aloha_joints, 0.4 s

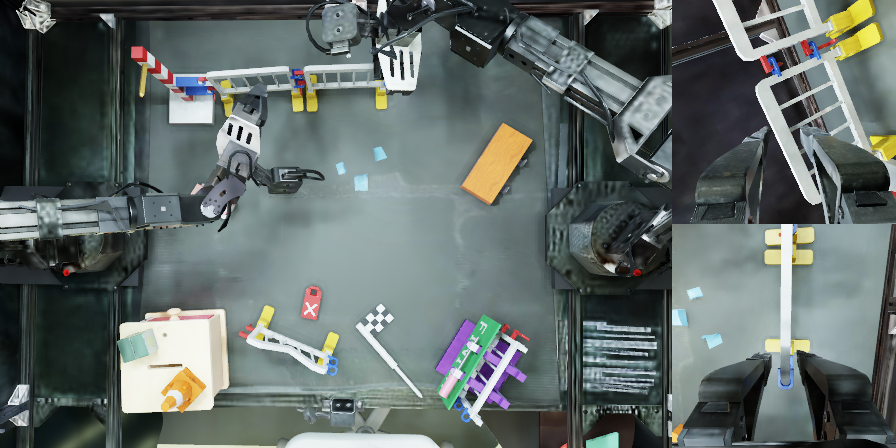R joints -39 22 -9 13 66 -45, 276 -57 130, -4 27 -96, 100 4 -3, 21. L joints 8 1 44 90 52 -28, 229 134 138, 85 -31 -43, -32 34 -88, 22. Camera 8 -8 853, 2 3 -100, 0 -100 -3
[0.135, 0.025, 0.762, 1.575, 0.916, -0.489, 0.34, -0.685, 0.376, -0.155, 0.230, 1.160, -0.778, 0.33]

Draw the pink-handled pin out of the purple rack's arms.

[0.135, 0.025, 0.762, 1.575, 0.916, -0.489, 0.35, -0.671, 0.311, -0.163, 0.280, 1.271, -0.774, 0.48]
